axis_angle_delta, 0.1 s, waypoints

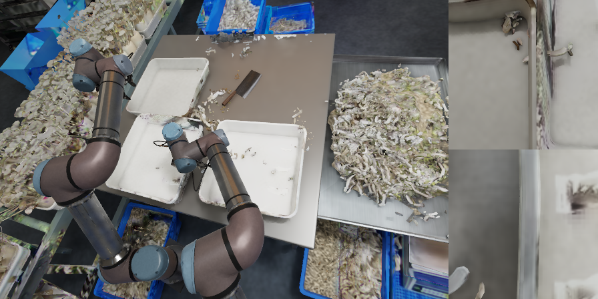R 438 455 61, -2 14 -99, -17 98 14, 72. L 593 810 293, 13 2 -99, -97 -18 -13, 72. Camera 196 -136 1058, 31 40 -86, 44 -86 -24

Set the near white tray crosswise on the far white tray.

right position: -0.1 0.2 -2.0; rotation: -0.95 -0.29 0.12 0.3; gripper: 7.2
left position: 0.0 0.0 0.0; rotation: -0.08 -0.31 -0.95 0.6; gripper: 7.2
